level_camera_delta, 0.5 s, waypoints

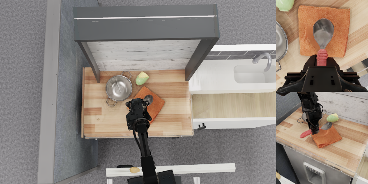R 2 946 126, 2 100 2, 84 -1 -55, 21. Camera 996, 0 98 21, 100 0 0

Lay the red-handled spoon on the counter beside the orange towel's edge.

R626521530499489501479
